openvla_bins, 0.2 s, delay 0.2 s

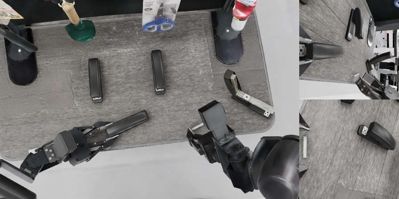R 137 75 907, -24 -30 92, 89 -44 9, 60. L -106 88 923, 81 -32 50, 45 88 -17, 29. Camera 942, 0 -19 -98

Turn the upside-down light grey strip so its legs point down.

127 127 127 109 137 126 144 128 128 128 128 128 128 0
